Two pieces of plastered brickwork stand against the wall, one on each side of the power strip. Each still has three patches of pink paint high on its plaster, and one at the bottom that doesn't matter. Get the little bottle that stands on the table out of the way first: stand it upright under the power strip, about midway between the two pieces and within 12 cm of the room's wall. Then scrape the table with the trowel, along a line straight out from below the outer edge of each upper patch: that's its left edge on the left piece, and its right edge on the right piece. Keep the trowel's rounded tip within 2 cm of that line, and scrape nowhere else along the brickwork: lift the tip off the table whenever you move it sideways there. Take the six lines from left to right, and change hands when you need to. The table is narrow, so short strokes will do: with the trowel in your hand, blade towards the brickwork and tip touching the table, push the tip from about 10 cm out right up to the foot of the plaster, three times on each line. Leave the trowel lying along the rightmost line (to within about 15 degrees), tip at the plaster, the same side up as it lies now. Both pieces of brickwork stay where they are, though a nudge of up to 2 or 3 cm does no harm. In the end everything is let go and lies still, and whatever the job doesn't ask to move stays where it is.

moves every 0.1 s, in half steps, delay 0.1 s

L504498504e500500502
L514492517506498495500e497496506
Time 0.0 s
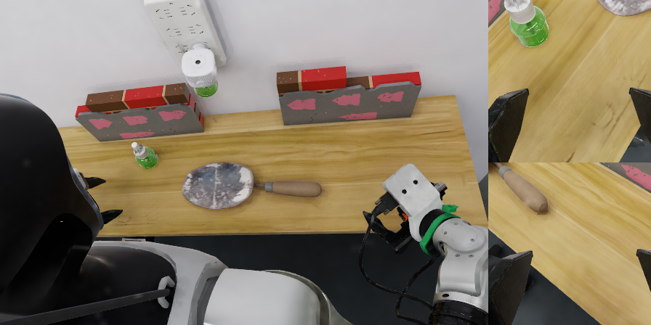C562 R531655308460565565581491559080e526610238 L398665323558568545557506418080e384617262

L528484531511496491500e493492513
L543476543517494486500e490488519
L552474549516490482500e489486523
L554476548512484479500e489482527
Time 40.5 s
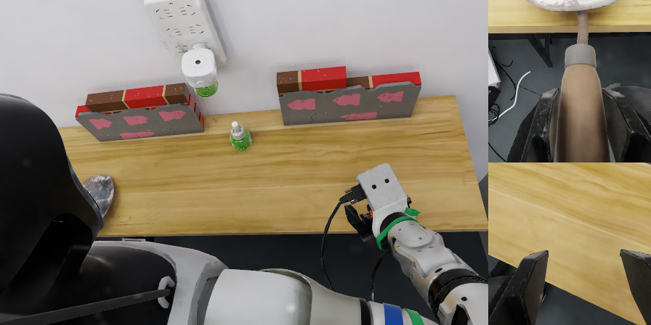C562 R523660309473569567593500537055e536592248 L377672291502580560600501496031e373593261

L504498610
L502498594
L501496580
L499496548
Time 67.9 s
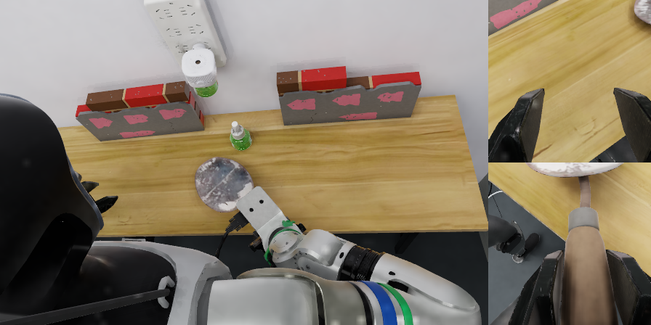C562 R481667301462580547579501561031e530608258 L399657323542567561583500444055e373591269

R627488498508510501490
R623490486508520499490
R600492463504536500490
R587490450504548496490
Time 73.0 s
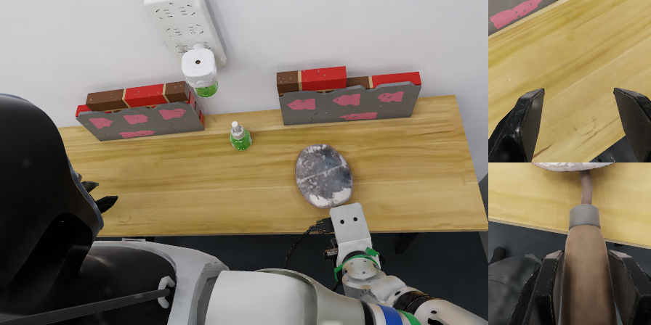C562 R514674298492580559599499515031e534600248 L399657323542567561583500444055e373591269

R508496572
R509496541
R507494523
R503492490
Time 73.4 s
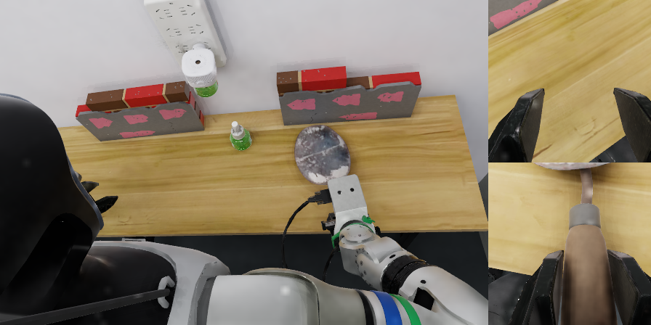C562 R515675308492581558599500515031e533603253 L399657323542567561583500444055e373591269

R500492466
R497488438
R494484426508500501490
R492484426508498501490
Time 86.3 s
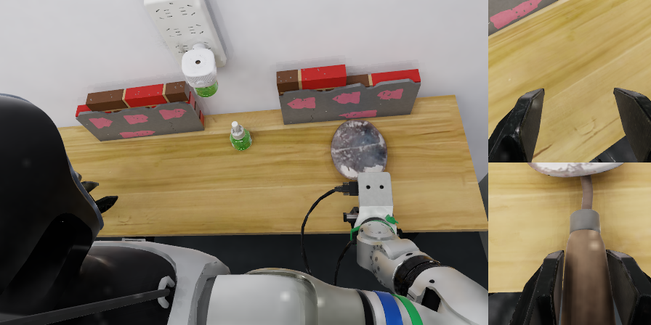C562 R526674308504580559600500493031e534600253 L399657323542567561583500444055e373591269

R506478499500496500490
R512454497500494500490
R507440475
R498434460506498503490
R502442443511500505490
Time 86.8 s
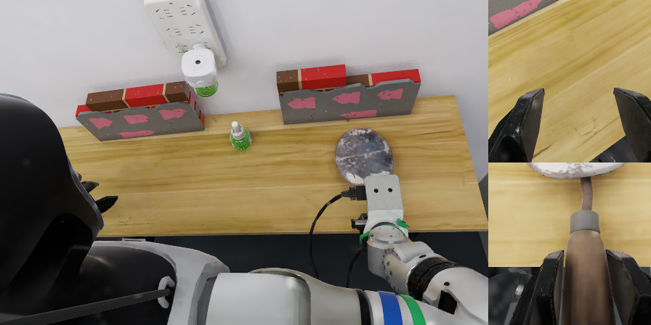C562 R529669301503583555600498497031e536592252 L399657323542567561583500444055e373591269

R518446442515500504490
R546462447514502502490
R568472456516500502490
R579492469512500501490
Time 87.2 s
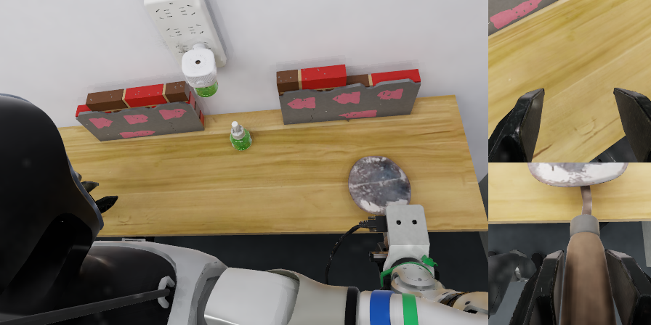C562 R533662287502583556600500496031e536580250 L399657323542567561583500444055e373591269

R584506477510500499490
R566520493508502497490
R544532495
R526536499
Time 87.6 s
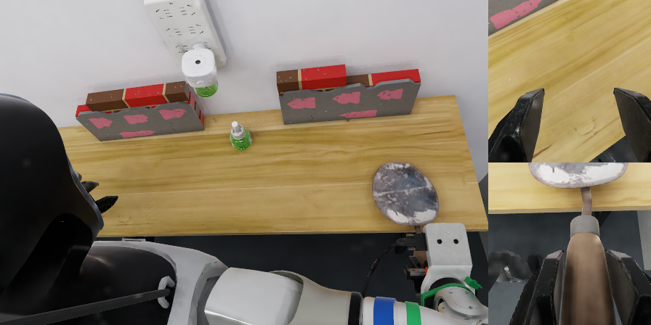C562 R544664284501580560600502496031e536582247 L399657323542567561583500444055e373591269

R518538496
R511534491496498496490
R511526489494498497490
R510514503496498496490
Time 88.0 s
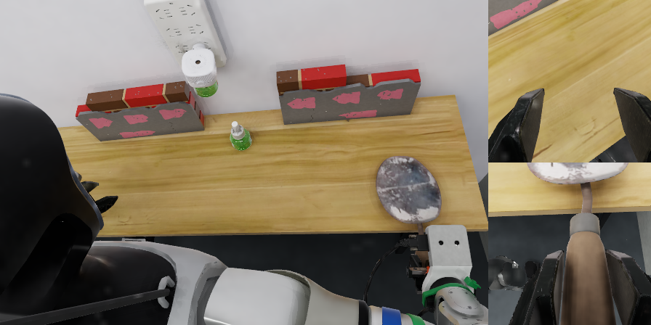C562 R546670285501579561600502496031e536589245 L399657323542567561583500444055e373591269

R508508517
R508504549
R508502576
R510502593
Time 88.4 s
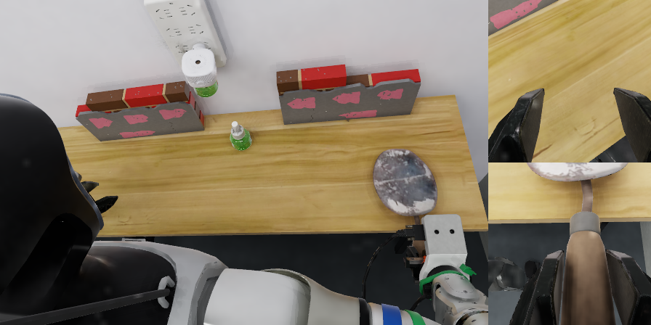C562 R545671291500580560600502498031e536591247 L399657323542567561583500444055e373591269

R515502595
R517500577498504496490
R517500559498504496490
R515498530
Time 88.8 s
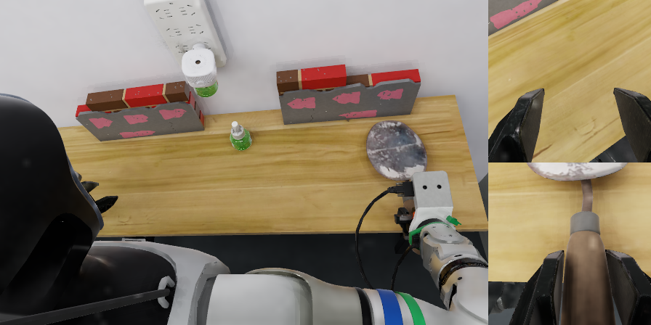C562 R545672307499580560600503498031e536596253 L399657323542567561583500444055e373591269

R513500513
R512494485
R510492463
R507490433
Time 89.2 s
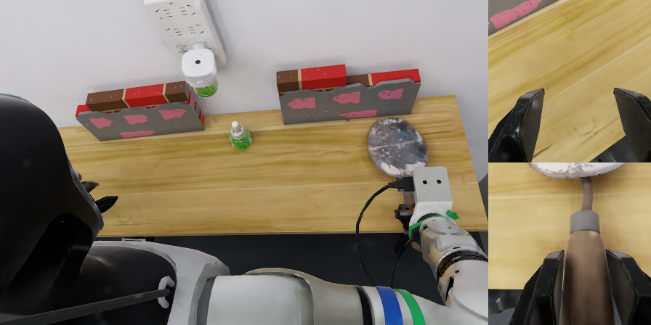C562 R546673306500581558600502497031e535596254 L399657323542567561583500444055e373591269

R501490421
R502486423508500499490
R502486431510500497490
R503486453510500497490
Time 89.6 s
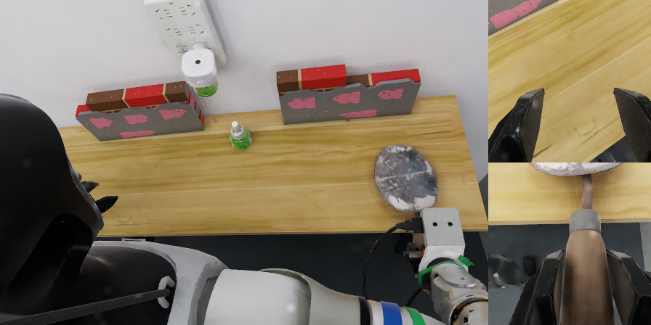C562 R546673289502583556600501496031e536592247 L399657323542567561583500444055e373591269

R503486470508498497490
R505488506506498497490
R505492530506498497490
R507496564
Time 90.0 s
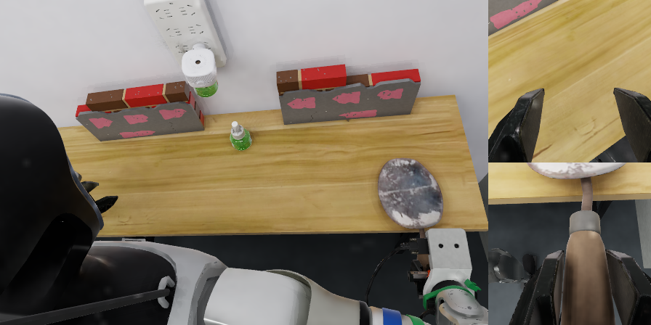C562 R546672285502581559600501496031e535591246 L399657323542567561583500444055e373591269

R510496585
R511498599
R515498599
R515500577
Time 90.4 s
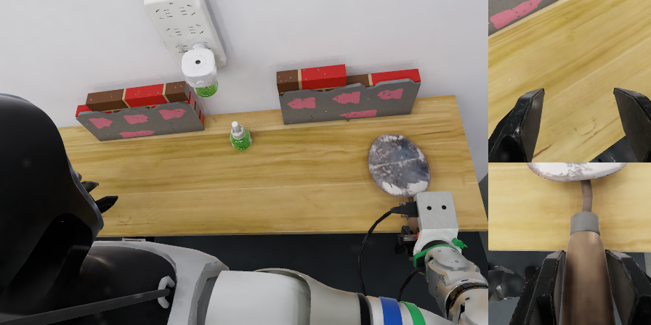C562 R545671300499580560600502498031e536593250 L399657323542567561583500444055e373591269

R517500561
R515500530
R516498514
R510494485
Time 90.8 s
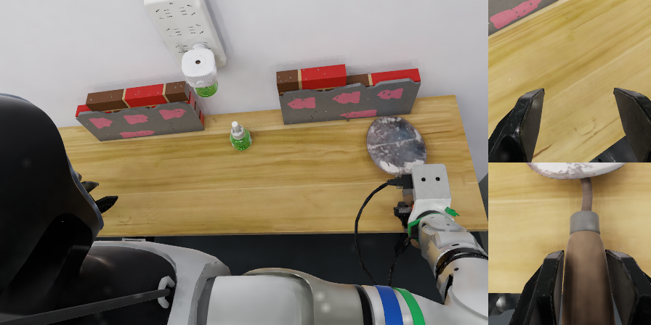C562 R545672309500581559600502497031e535597254 L399657323542567561583500444055e373591269

R510492461
R508490431
R503488423506500497490
R502486423508500499490
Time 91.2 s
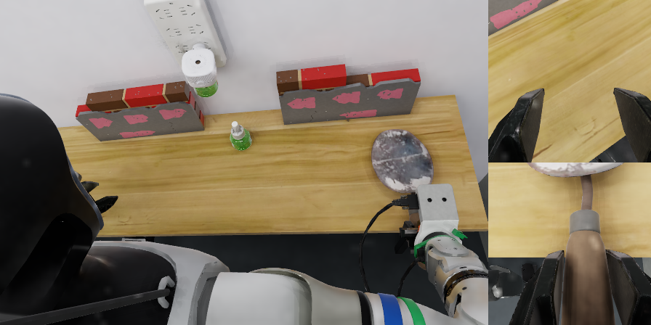C562 R546673297501583556600501497031e536594250 L399657323542567561583500444055e373591269

R500486432510500499490
R503486453510500499490
R503486470510498497490
R505488506508498497490
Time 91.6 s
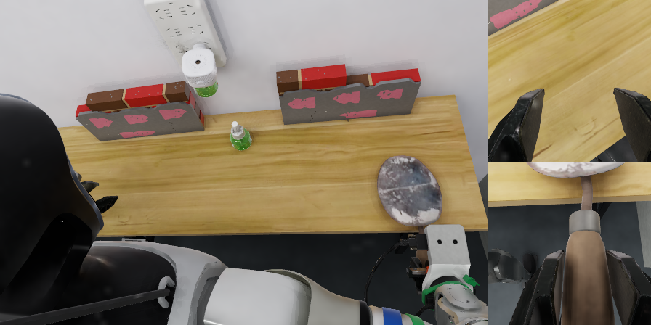C562 R546672284502582557600501495031e535591245 L399657323542567561583500444055e373591269

R506492532506498497490
R507494566
R510496585
R511498597
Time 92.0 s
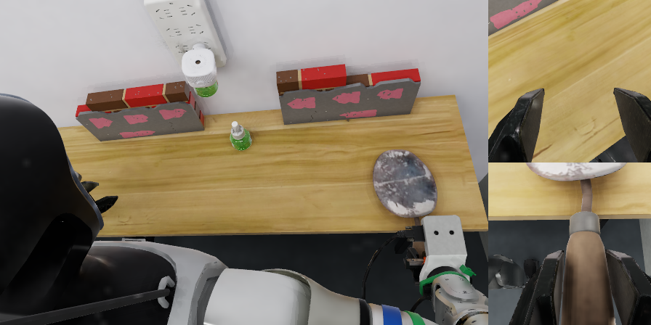C562 R545671291500580560600502498031e536591247 L399657323542567561583500444055e373591269

R515500597
R517500579
R517500562
R517500530
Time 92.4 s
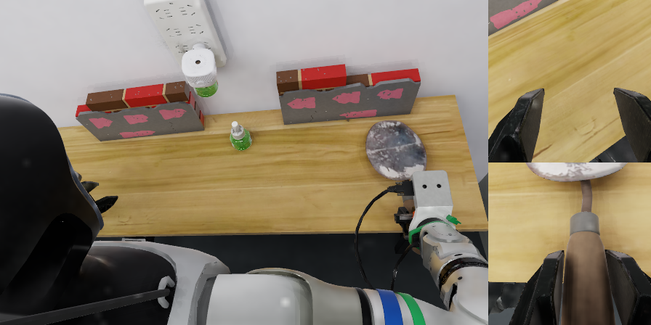C562 R545672309500580560600502497031e536596254 L399657323542567561583500444055e373591269

R513498513
R509494509
R509494509
R509494509
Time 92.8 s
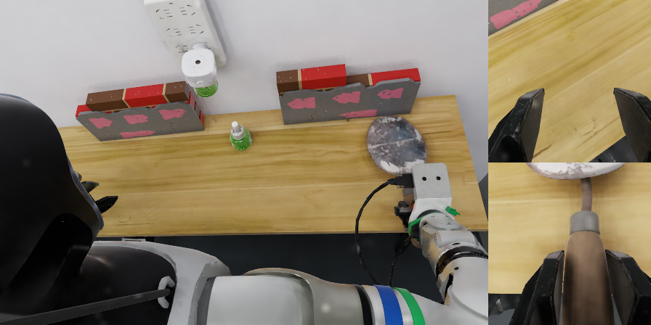C562 R546672309500581558600502497031e535597255 L399657323542567561583500444055e373591269

R509492509
R509492509
R509492509
R507494509
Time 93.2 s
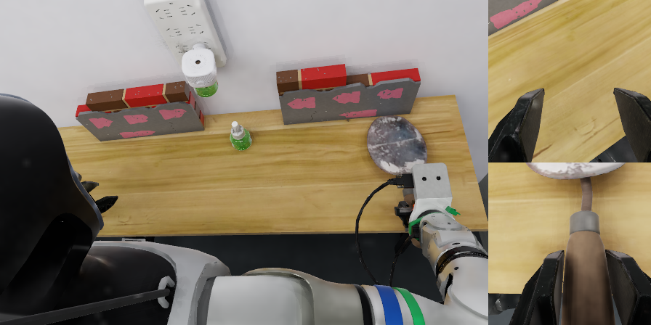C562 R546672309500581558600502497031e535597255 L399657323542567561583500444055e373591269

R505494509
R503494508
R503494508
R503494508
R501494508
R501496506
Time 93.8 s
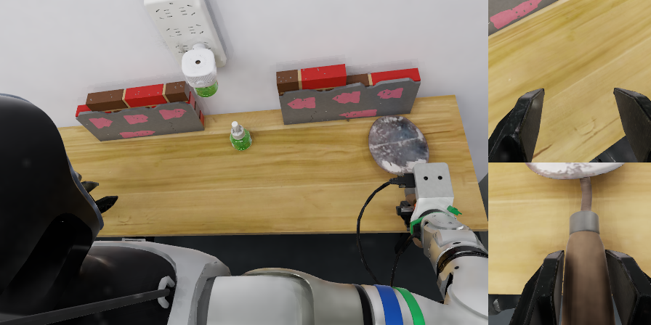C562 R547672309501581558600501497031e535597255 L399657323542567561583500444055e373591269

R498496504
R498496504
R498496504
hold
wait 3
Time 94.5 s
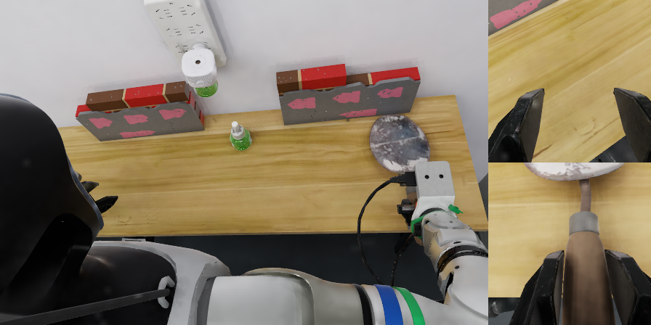C562 R547672310502581559600500496031e535597255 L399657323542567561583500444055e373591269

hold
R500504500
R502506498
R504514498504498500490
R506520495
R508528495506496499490
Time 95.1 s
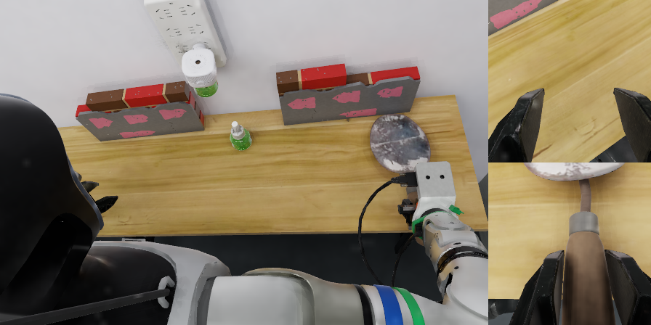C562 R548673310501580560600501497031e535599255 L399657323542567561583500444055e373591269

R511532491504494502490
R513532490504494500490
R513528490502496500490
R507524489
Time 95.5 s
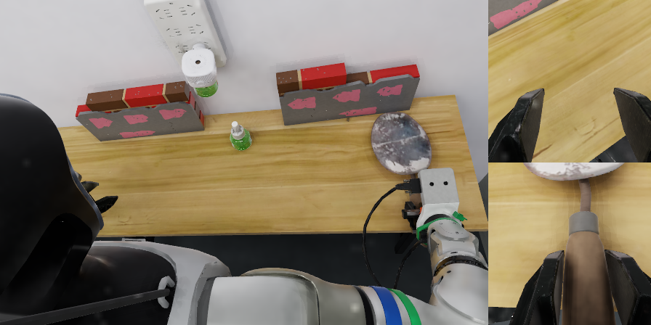C562 R550676311500576565600501499031e533604256 L399657323542567561583500444055e373591269

R505522487498498500490
R501516488
R498514486
R496512486
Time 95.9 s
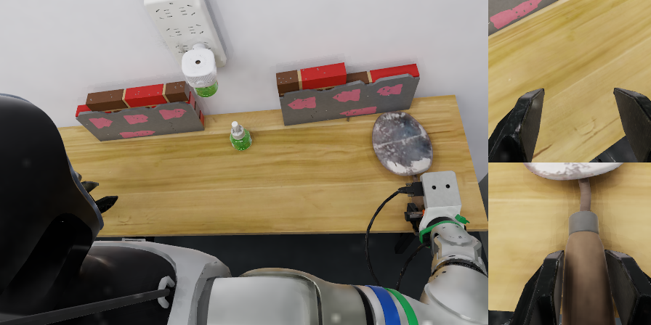C562 R551678311499575566600500501031e532607256 L399657323542567561583500444055e373591269

R497512488
R496512486
R496512486
R497512488
R497512488
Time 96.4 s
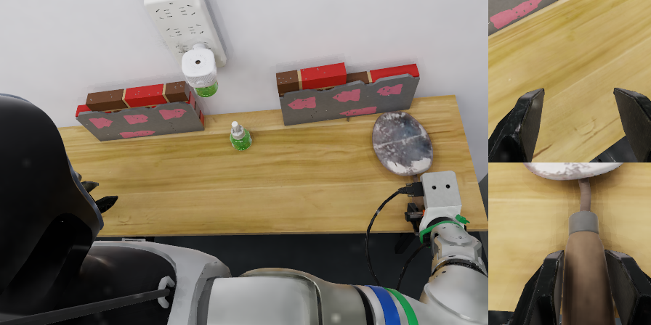C562 R551678311499575567600500501031e532607256 L399657323542567561583500444055e373591269

R495510489
R495508491
R497508490
R501506490
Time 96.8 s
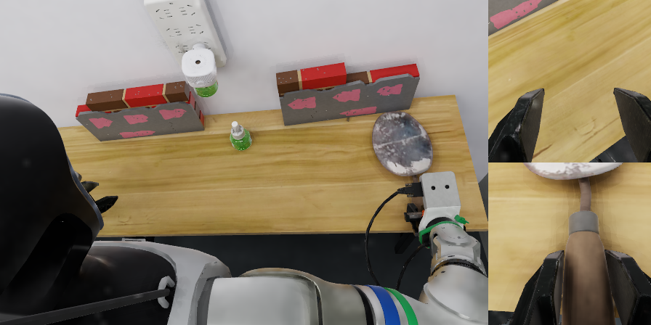C562 R551678311499575566600500501031e532607256 L399657323542567561583500444055e373591269

R501504492
R499504494
hold
hold
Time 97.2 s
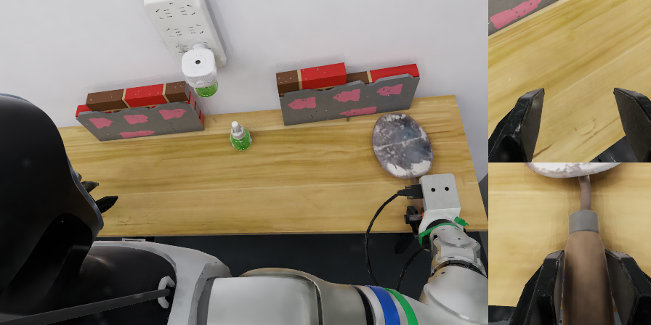C562 R551679310499576565600500501031e532607256 L399657323542567561583500444055e373591269

hold
R500500500500500500526
R500500500500500500526
R500500500500500500522
hold
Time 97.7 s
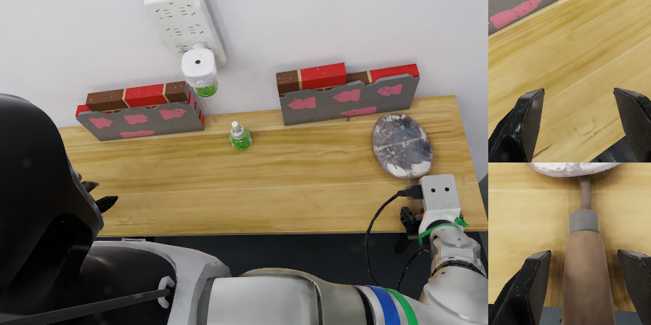C562 R551679310499576565600500501053e532607256 L399657323542567561583500444055e373591269

hold
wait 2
R500490502
R500480500
R500456496
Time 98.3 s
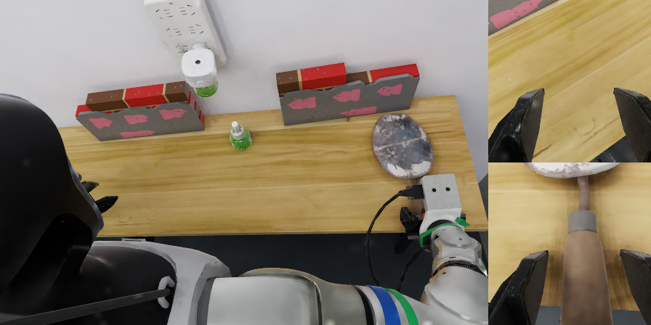C562 R551678309499577564600500501055e533604255 L399657323542567561583500444055e373591269

R497436494
R493422493
R487420491506500503500
R487436493506500503500
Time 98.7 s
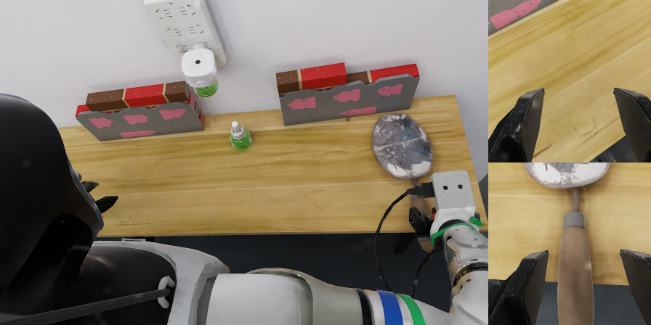C562 R552668305501578563600499501055e536595252 L399657323542567561583500444055e373591269

R489446505508500503500
R491470509506500503500
R497484508
R499494508
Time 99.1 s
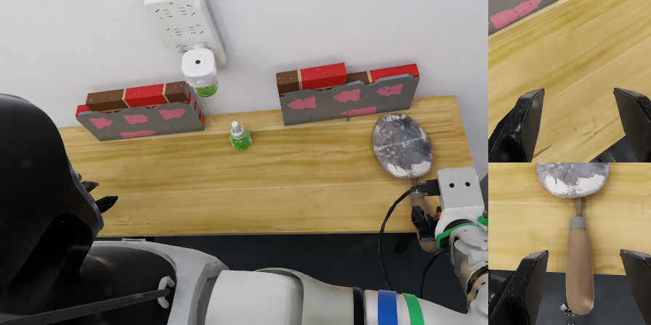C562 R551661304499577564600500501055e537586251 L399657323542567561583500444055e373591269

R499496506
R501496506
R501496506
R501496506
hold
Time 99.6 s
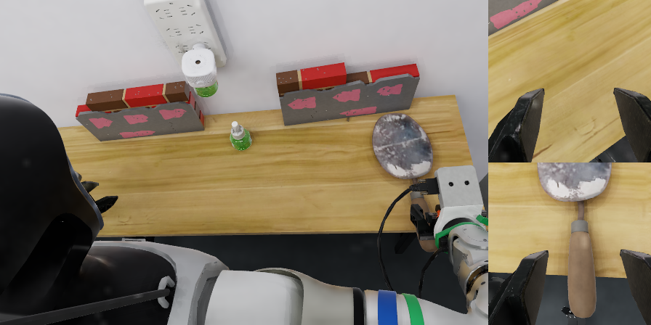C562 R551660304499576564600500501055e537586251 L399657323542567561583500444055e373591269

hold
hold
hold
hold
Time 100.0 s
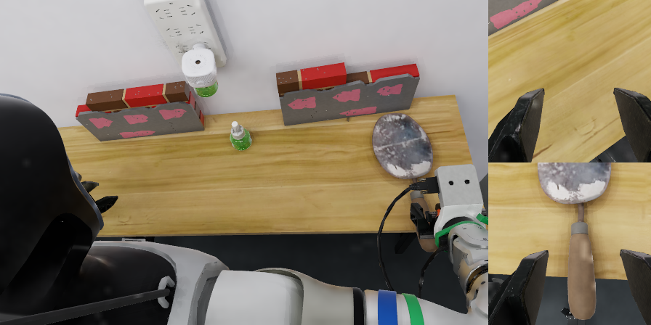C562 R551660305499576565600500501055e537586251 L399657323542567561583500444055e373591269

hold
hold
hold
hold
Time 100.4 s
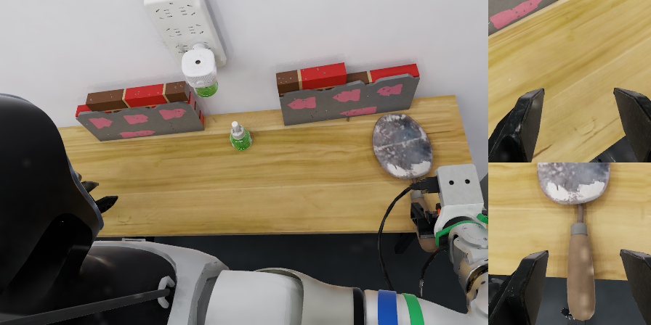C562 R551660305499576565600500501055e537586251 L399657323542567561583500444055e373591269

hold
hold
hold
hold
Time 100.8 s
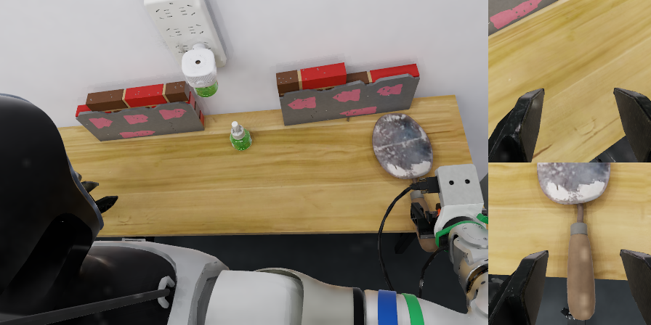C562 R551660305499576565600500501055e537586251 L399657323542567561583500444055e373591269

done
